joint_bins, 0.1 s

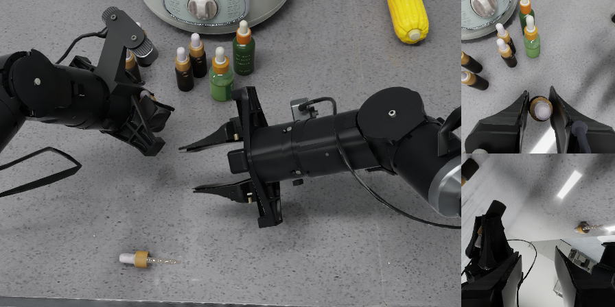R joints 22 104 -76 69 53 49, 338 42 110, 9 86 -50, -83 -22 -52, 37. L joints -18 101 -83 -28 43 45, 424 104 98, 46 -43 -78, -74 -67 -7, 22. Camera 11 -15 690, 51 4 -86, 3 -100 -2

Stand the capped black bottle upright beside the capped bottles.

128 126 129 127 123 124 97 128 136 117 133 132 119 29
